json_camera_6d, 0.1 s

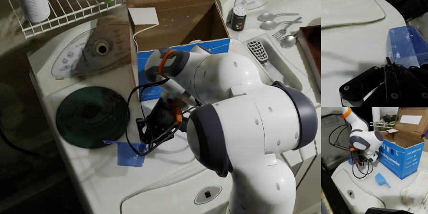R -53 120 1296, -52 78 36, -82 -33 -47, 2. Camera 1193, 0 -57 -82
{"arm": {"position": [-0.053, 0.120, 1.296], "rotation": [0.245, 0.534, -0.809, -0.821, -0.329, -0.466], "gripper": 0.002}}

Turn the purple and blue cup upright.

{"arm": {"position": [-0.071, 0.108, 1.290], "rotation": [0.481, 0.708, -0.517, -0.684, -0.066, -0.727], "gripper": 0.000}}
